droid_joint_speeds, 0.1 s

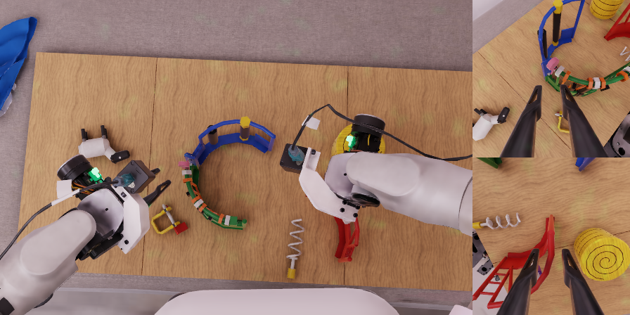R joints -95 -41 118 -9 82 5 40, 267 -100 135, 8 26 -96, 94 -33 -1, 22. L joints -35 65 -55 -25 -59 0 28, 271 127 169, 50 -58 -64, -76 -65 0, 19. Camera 141 26 1058, 18 0 -98, -3 -100 0

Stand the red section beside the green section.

[0.06, 0.05, 0.01, 0.07, -0.03, 0.00, -0.04, 0.46, 0.00, 0.00, 0.00, 0.00, 0.00, 0.00, 0.00, 0.55]
